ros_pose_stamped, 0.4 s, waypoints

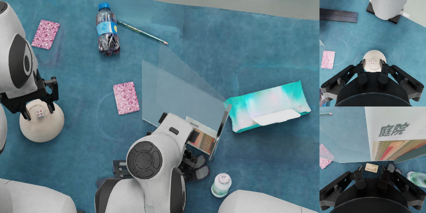R 233 -46 22, 35 -19 -92, -46 -89 0, 57. L 283 298 80, -27 -12 -95, -40 92 0, 48. Camera -113 -34 1219, 35 3 -93, 8 -100 0
right_pose: {position: {x: 0.2333, y: -0.0464, z: 0.0215}, orientation: {x: 0.951, y: -0.232, z: 0.199, w: 0.049}}
right_gripper: {position: 0.0570}
left_pose: {position: {x: 0.2826, y: 0.2978, z: 0.0804}, orientation: {x: 0.202, y: -0.968, z: 0.030, w: 0.148}}
left_gripper: {position: 0.0480}

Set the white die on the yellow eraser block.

right_pose: {position: {x: 0.2368, y: -0.0439, z: 0.0224}, orientation: {x: 0.952, y: -0.222, z: 0.205, w: 0.048}}
left_pose: {position: {x: 0.2826, y: 0.2979, z: 0.0808}, orientation: {x: 0.197, y: -0.969, z: 0.030, w: 0.146}}
left_gripper: {position: 0.0476}
